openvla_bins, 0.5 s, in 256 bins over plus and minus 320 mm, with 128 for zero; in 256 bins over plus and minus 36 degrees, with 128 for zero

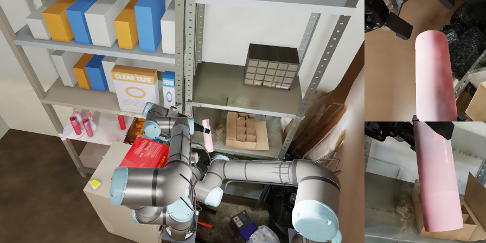R 125 173 1275, 44 -32 84, 88 1 -47, 76. L 120 47 1275, 92 33 20, -20 -3 98, 35. Camera 1297, 0 -68 -74

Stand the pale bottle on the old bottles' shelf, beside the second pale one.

128 128 128 128 128 128 221 78 109 162 169 76 115 52
